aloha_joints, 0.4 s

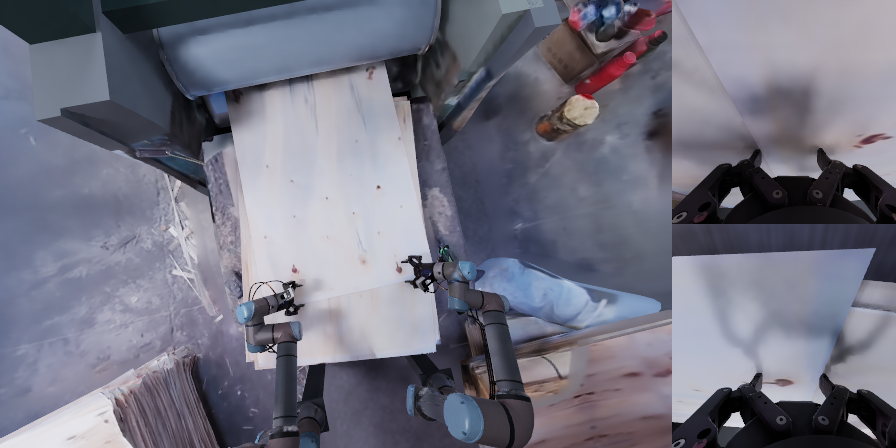R joints 68 -67 100 -110 -52 -115, 613 -264 114, 6 65 -76, -100 4 -5, 88. L joints 84 -63 100 -128 -130 93, 607 234 114, -4 -64 -77, 99 -12 5, 88. Camera 778 36 1390, 10 -2 -99, -21 -98 0
[1.475, -1.104, 1.738, -2.237, -2.264, 1.616, 1.00, 1.178, -1.167, 1.754, -1.913, -0.913, -2.012, 1.00]

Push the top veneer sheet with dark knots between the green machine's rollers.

[1.474, -1.052, 1.654, -2.205, -2.262, 1.616, 1.00, 1.197, -1.104, 1.665, -1.895, -0.909, -1.999, 1.00]
